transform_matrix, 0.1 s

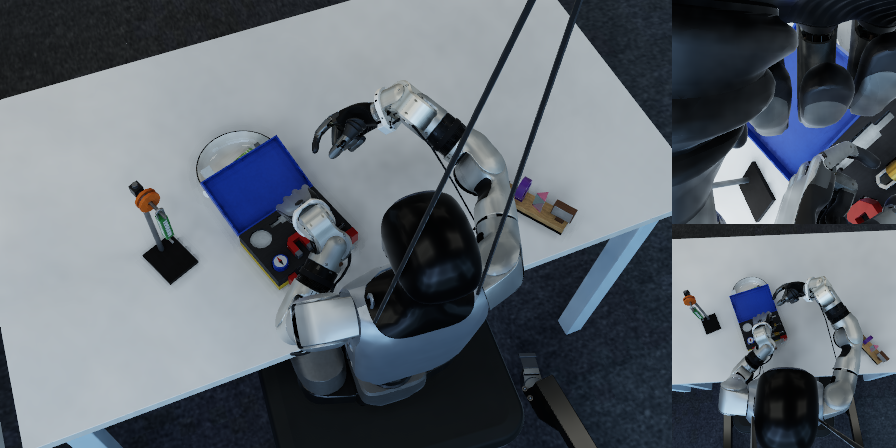R 335 39 233, -45 89 -2, 75 37 -54, 43, tips -38 67 132, -37 123 131, -32 75 77, -47 78 73, -57 80 60. L 313 64 75, 10 -52 -85, 93 35 -10, 27, tips 13 77 131, 11 117 130, 14 82 77, 29 84 75, 42 84 66. Camera -418 243 1305, 49 -14 -86, -28 -96 0
right matrix: 0.476 0.754 -0.453 0.335 0.256 0.373 0.892 0.039 0.841 -0.540 -0.016 0.233; gripper: 0.043; thumb: -0.038 0.067 0.132; index: -0.037 0.123 0.131; middle: -0.032 0.075 0.077; ring: -0.047 0.078 0.073; little: -0.057 0.080 0.060
left matrix: -0.352 0.930 0.105 0.313 0.776 0.353 -0.523 0.064 -0.523 -0.103 -0.846 0.075; gripper: 0.027; thumb: 0.013 0.077 0.131; index: 0.011 0.117 0.130; middle: 0.014 0.082 0.077; ring: 0.029 0.084 0.075; little: 0.042 0.084 0.066

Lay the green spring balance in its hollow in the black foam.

right matrix: 0.477 0.755 -0.451 0.335 0.254 0.372 0.893 0.038 0.841 -0.540 -0.015 0.233; gripper: 0.045; thumb: -0.038 0.068 0.132
left matrix: -0.333 0.931 0.153 0.303 0.720 0.355 -0.596 0.089 -0.609 -0.088 -0.788 0.097; gripper: 0.031
